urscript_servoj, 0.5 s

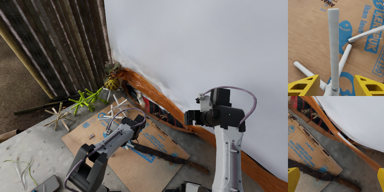R joints -13 77 99 -83 -5 -10, 278 -260 318, 49 -3 -87, -2 -100 2, 94. L joints -33 94 66 -64 -35 -106, 283 143 114, 28 51 -81, 94 -33 12, 40. Camera -57 23 887, 64 -4 -77, -3 -100 3
servoj([-0.2218, 1.3397, 1.7203, -1.4436, -0.0791, -0.1819]) # right
rq_move(0) # right
servoj([-0.5698, 1.6431, 1.1498, -1.1256, -0.6085, -1.8541]) # left
rq_move(148) # left

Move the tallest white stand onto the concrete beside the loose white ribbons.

servoj([-0.5148, 1.6571, 1.0924, -1.0362, -0.6128, -1.7896]) # left
rq_move(146) # left
